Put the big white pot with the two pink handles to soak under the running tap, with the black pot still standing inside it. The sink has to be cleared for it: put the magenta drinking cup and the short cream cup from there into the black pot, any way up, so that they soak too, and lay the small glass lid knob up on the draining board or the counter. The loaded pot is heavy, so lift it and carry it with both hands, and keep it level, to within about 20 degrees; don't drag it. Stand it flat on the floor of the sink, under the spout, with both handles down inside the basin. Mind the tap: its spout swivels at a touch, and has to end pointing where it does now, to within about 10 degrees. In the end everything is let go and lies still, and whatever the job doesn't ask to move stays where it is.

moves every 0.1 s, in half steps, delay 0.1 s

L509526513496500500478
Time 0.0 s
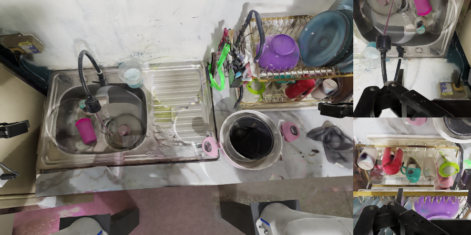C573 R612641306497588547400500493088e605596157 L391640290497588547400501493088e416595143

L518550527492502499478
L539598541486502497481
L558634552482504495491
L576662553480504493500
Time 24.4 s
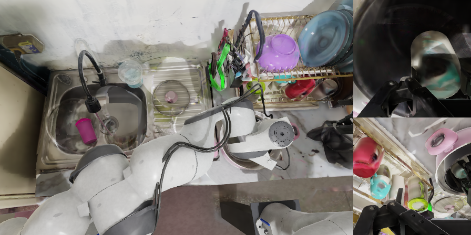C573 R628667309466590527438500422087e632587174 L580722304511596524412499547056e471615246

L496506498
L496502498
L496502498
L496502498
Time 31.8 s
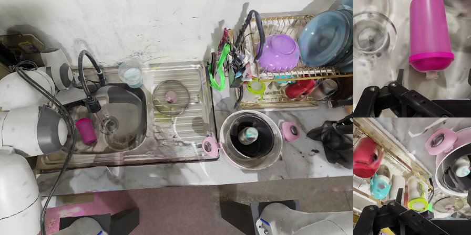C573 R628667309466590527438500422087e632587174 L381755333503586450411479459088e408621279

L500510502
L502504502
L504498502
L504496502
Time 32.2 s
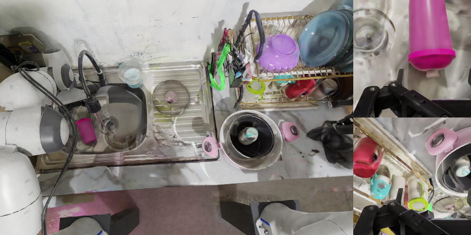C573 R628667309466590527438500422087e632587174 L380757333503586449411479460088e408623279

L504496500
L504496498
L502496496
L502496496
L502496496
L502496496
L502496496
L501504490
L501512484
L500524476
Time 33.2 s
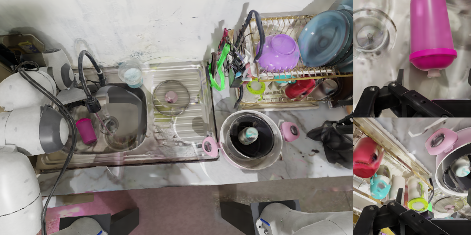C573 R628667309466590527438500422087e632587174 L380758333503586449411479460088e407623279

L502534474
L500542474
L500546476
L499546478
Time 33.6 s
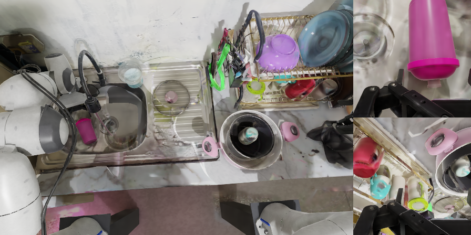C573 R628667309466590527438500422087e632587174 L381761329504585448411479459088e407623279

L499546478
L497536486
L498526494
L496518502
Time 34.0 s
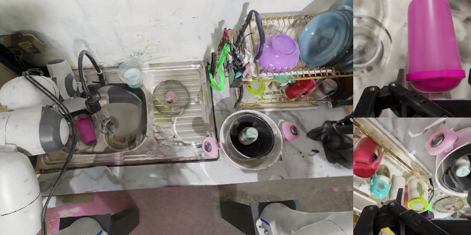C573 R628667309466590527438500422087e632587174 L382765325504585448411479459088e407624280

L494514506
L496512504
L498510502
L498508502
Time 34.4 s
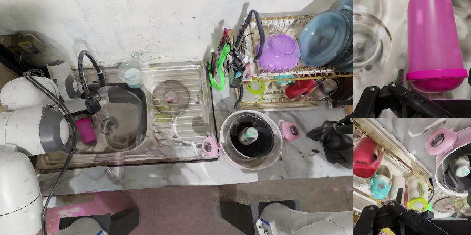C573 R628667309466590527438500422087e632587174 L381767325503586449411479459088e407624280

L500504502
hold
hold
hold
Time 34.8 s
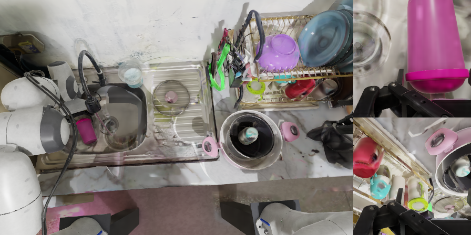C573 R628667309466590527438500422087e632587174 L381767325503586449411479459088e407624280

L500500502500502498460
L500500500500502498460
L500500500500500498460
L500500498500500500460
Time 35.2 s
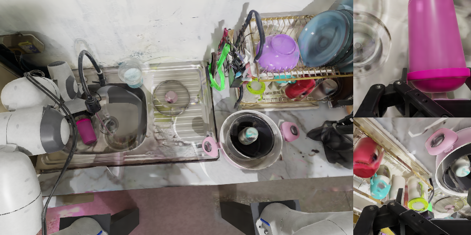C573 R628667309466590527438500422087e632587174 L381767325503586449411479460079e407624280

L502472500500500500460
L502444502500500500460
L506392494500496496490
L507344481498492494490
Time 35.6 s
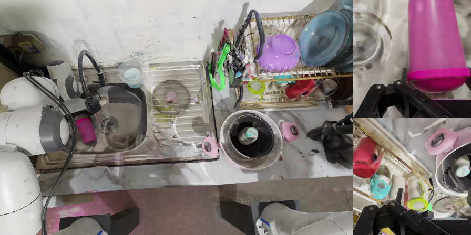C573 R628667309466590527438500422087e632587174 L381765327503587450411480459078e407621278

L511308453495484488490
L515292431495478484490
L520290410495476482490
L525296400495474480490
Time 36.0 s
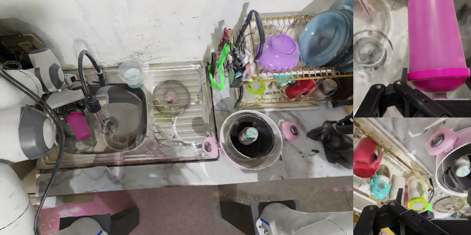C573 R628667309466590527438500422087e632587174 L381742325510586450413483453078e406608272

L535302395497476482490
L545306395499478484490
L563312397499486490490
L577314399500490496490
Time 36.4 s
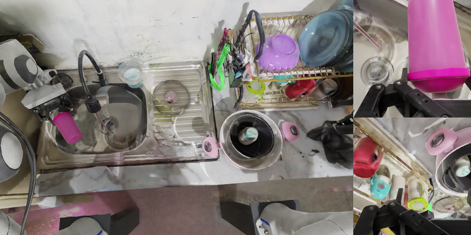C573 R628667309466590527438500422087e632587174 L384711313524584451417492445078e405588253

L598326407502500504490
L612338414503510514490
L631364429506526524490
L642386440508536532490
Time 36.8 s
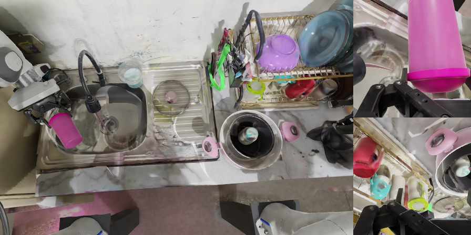C573 R628667309466590527438500422087e632587174 L397690305524585453416494446078e407576236

L649416456513544539490
L648438468517548543490
L645458478523548543490
L644472490529548542490
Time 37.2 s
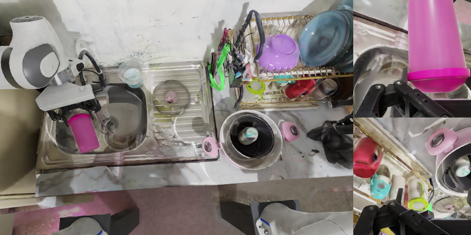C573 R628667309466590527438500422087e632587174 L426676301496590457406482470078e414571221

L642482498537544538490
L643486504540542533490
L643490506544538527490
L645490506548536523490
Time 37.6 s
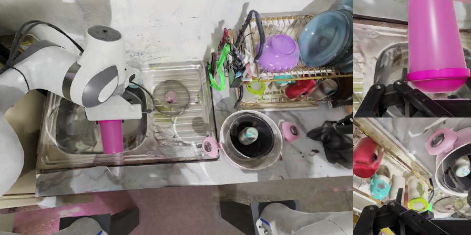C573 R628667309466590527438500422087e632587174 L451675302474594477405471491078e419570216

L647492504549532517490
L649494504551530513490
L653496504553528506490
L657500503552526502490
